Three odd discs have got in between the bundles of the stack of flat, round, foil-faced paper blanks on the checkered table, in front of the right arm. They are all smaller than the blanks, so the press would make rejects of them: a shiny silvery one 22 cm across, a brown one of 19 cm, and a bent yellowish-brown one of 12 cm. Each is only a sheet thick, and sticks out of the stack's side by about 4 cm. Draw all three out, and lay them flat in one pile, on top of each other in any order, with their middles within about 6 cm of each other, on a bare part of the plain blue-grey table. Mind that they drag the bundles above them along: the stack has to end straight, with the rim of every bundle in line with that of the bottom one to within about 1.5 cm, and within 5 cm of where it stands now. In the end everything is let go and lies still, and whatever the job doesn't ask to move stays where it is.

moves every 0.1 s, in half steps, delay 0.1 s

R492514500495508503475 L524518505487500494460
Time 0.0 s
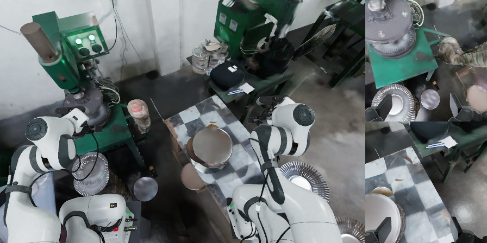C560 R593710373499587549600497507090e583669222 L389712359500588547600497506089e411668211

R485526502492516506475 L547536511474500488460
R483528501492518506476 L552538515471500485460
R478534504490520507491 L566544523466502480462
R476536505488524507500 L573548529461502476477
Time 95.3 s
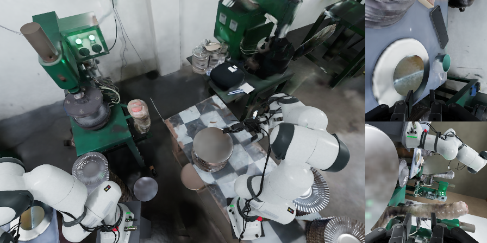C560 R554739371403509480495403477034e596646309 L297776252467563570479423560029e368650278

hold
hold
L502504499
L502504499
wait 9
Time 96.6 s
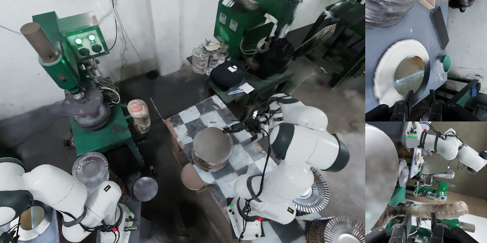C560 R554739371402509480495403477034e596646309 L297776252467563570479423560029e367651278

hold
hold
hold
hold
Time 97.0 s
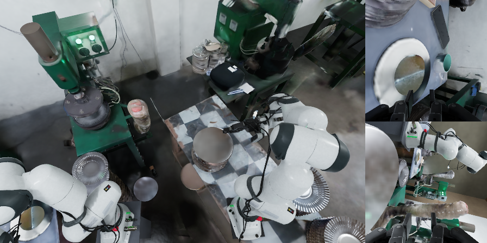C560 R554739371402509480495403477034e596646309 L297776252468563570479423560029e367651278

hold
L496498499
hold
hold
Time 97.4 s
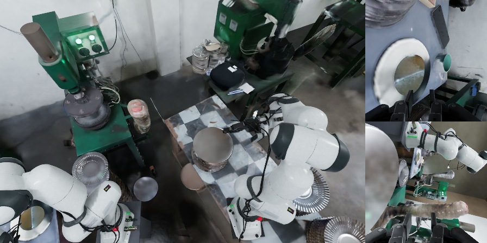C560 R554739371402509480495403477034e596646309 L297776252468563570479423560029e367651278

hold
hold
hold
hold
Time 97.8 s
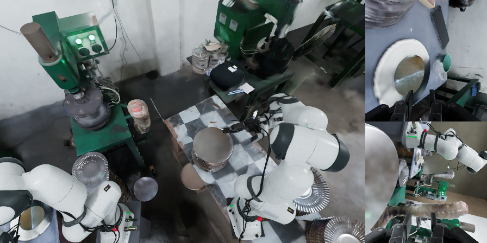C560 R554739371402509480495403477034e596646309 L297776252468563570479423560029e367651278

hold
hold
hold
hold
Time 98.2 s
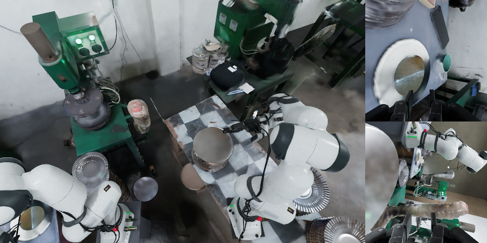C560 R554739371402509480495403477034e596646309 L297776252468563570479423560029e367651278

done
